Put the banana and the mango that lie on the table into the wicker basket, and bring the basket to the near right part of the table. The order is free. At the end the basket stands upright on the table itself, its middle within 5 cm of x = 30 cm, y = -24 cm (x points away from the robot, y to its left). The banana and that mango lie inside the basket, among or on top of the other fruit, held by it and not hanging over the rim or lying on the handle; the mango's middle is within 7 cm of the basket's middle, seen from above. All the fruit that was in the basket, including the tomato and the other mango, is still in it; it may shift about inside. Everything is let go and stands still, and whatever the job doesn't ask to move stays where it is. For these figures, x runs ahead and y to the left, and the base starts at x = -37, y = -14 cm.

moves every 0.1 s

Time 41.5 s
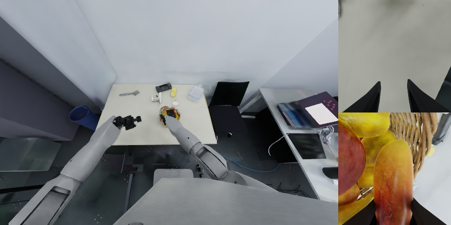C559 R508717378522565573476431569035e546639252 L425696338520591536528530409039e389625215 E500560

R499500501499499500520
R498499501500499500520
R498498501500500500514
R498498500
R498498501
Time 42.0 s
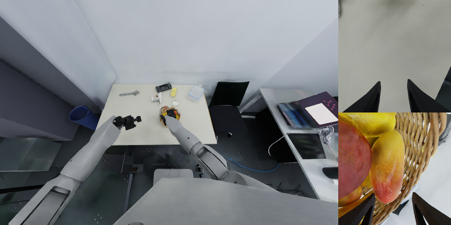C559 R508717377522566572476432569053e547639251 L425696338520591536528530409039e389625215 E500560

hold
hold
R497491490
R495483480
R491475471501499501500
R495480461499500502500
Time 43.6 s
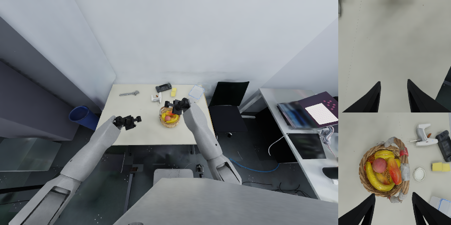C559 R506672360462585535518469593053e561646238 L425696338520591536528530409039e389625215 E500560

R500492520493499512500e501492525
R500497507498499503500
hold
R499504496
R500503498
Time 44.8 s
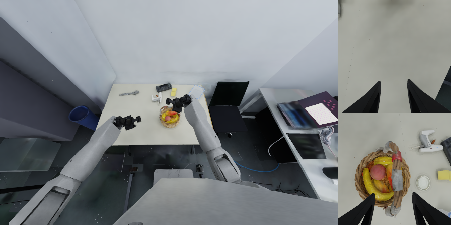C559 R504680366455585529514475596053e560643246 L425696338520591536528530409039e389625215 E500560

R481524510e496494514
R485508508e501495511
R496501506
R503497506501500500460
R503498504501500500460
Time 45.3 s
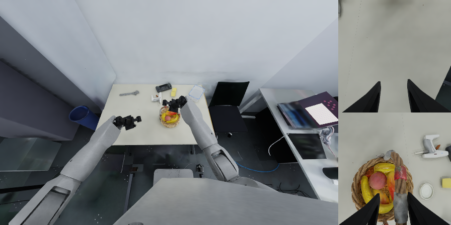C559 R498684368454584528512474596029e559641249 L425696338520591536528530409039e389625215 E500560

R502499502500500500461
R501499500499500500481
R501498501500500500488
R501499501500500500488
R501499501500501500488
R501489500
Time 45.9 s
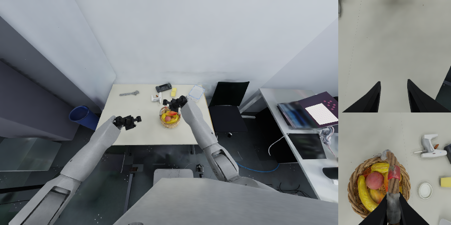C559 R499684368454584528512475596013e560641249 L425696338520591536528530409039e389625215 E500560

R502479499
R513470495
R523464494e527503495
R540473488e538505487
R554487483
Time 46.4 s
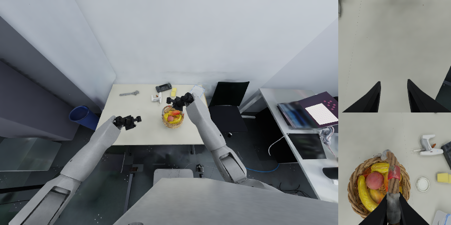C559 R509672363453584528512475596013e569643246 L425696338520591536528530409039e389625215 E500560

R560498480
R556507474
R546508475
R541507479
R526508487
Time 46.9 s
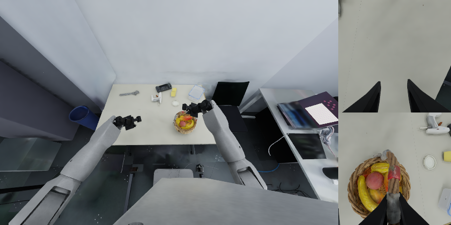C559 R535677351455585527513476596013e585645233 L425696338520591536528530409039e389625215 E500560

R517509493
R506505499
hold
R497495503
R497494503
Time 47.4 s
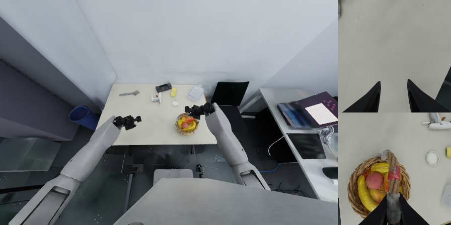C559 R538680349455585527512476596013e588645230 L425696338520591536528530409039e389625215 E500560

R498494503
R498495503
R499496502
R499498502
R499498501
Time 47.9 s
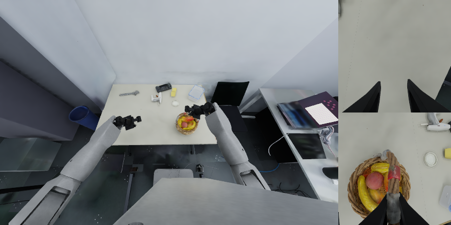C559 R538679350455585528513475596013e588645230 L425696338520591536528530409039e389625215 E500560

hold
hold
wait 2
R500507501500499501490
R499514501
R500518500
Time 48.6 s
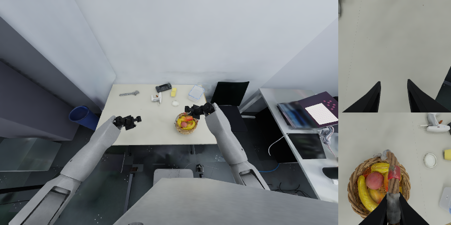C559 R537681351453584528512475596013e587645230 L425696338520591536528530409039e389625215 E500560

R500517499
R499512498
R500508497
R500505497499500500538
R500505497499500500538
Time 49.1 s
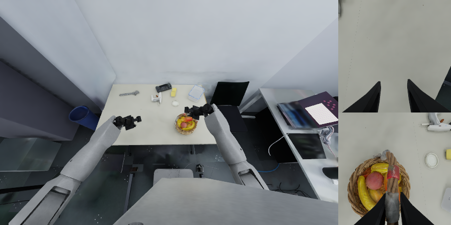C559 R537684351453584528512474596030e586646230 L425696338520591536528530409039e389625215 E500560

R500505497499500499530
R501506496499500499510
R501506496
R501505497
R501503499
R511484493
R521466487
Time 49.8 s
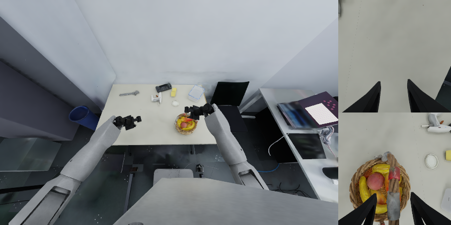C559 R537680349452583528512475596049e587646229 L425696338520591536528530409039e389625215 E500560

R527455485
R532456487
R519476491
R505494495e511497498
R499504496e505498499
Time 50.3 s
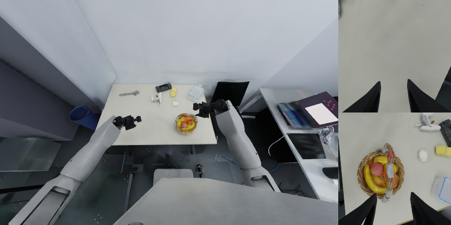C559 R547666346453583529512473596049e596644227 L425696338520591536528530409039e389625215 E500560

R497503497
hold
hold
hold
hold
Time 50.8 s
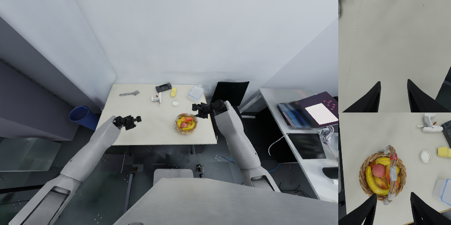C559 R547666345453584529512474596049e596644226 L425696338520591536528530409039e389625215 E500560

hold
hold
hold
hold
hold
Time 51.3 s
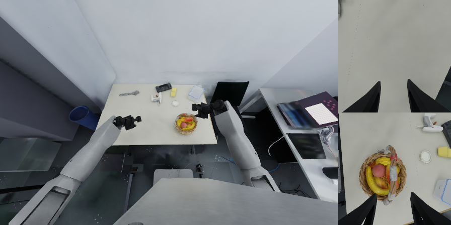C559 R547666345453584528512474596049e596644226 L425696338520591536528530409039e389625215 E500560

hold
hold
hold
hold
hold
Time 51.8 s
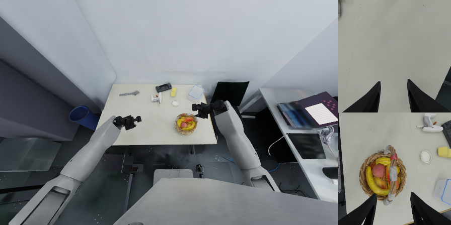C559 R547666345453584528512474596049e596644226 L425696338520591536528530409039e389625215 E500560

done
